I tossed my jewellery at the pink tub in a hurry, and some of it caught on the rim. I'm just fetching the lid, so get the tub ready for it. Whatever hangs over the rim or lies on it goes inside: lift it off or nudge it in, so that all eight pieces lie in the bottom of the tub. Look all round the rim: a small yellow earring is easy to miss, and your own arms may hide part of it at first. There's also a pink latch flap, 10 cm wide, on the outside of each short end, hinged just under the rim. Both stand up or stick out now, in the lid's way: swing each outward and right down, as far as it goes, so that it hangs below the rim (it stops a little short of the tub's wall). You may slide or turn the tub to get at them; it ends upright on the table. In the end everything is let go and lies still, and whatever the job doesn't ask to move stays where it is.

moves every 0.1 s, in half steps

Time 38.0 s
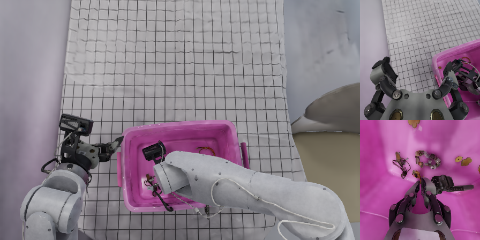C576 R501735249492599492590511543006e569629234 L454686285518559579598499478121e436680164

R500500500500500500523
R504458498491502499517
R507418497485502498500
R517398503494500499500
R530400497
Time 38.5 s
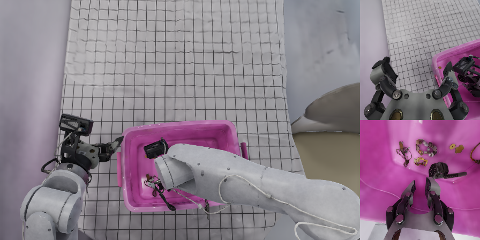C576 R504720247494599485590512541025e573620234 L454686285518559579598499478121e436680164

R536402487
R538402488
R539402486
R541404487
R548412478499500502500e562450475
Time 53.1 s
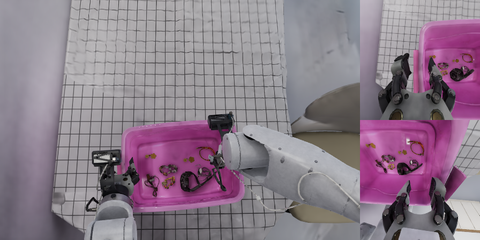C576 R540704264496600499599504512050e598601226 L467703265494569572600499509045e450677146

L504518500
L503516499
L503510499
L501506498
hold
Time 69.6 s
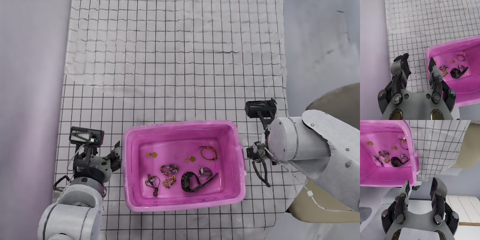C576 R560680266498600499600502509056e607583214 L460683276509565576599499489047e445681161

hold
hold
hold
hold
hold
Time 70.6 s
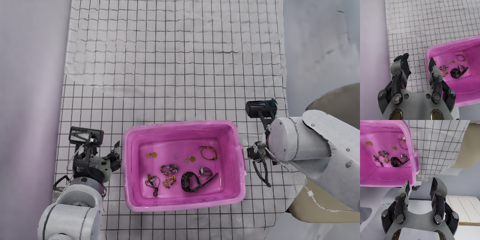C576 R560680266499600499600501509056e607583213 L460683276509565576599499489047e445681161

hold
hold
hold
hold
hold
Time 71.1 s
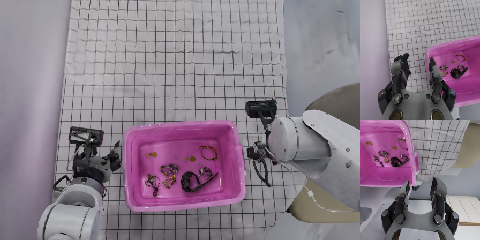C576 R560680266499600499600501509056e607583213 L460683276509565576599499489047e445681161

done
